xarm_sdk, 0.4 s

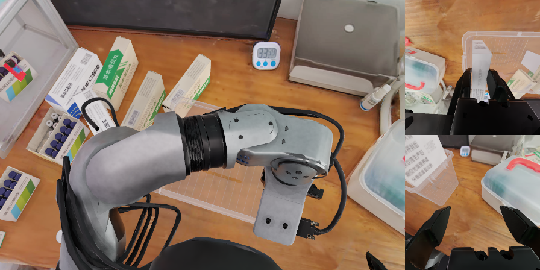R 172 -269 190, 72 36 -59, 40 -92 -8, 82. L 225 -60 238, -2 -7 -100, 7 99 -7, 23. Camera 111 31 722, 32 8 -94, 23 -97 0
right.set_servo_cartesian([171.9, -269.2, 189.6, -172.4, -53.2, 17.2])
right.set_gripper_position(850)
left.set_servo_cartesian([225.4, -60.5, 237.9, -175.8, -0.8, 176.0])
left.set_gripper_position(244)

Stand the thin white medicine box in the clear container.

right.set_servo_cartesian([171.8, -269.3, 189.7, -172.4, -53.2, 17.3])
left.set_servo_cartesian([225.2, -62.3, 162.4, -174.6, -0.1, 176.2])
left.set_gripper_position(0)
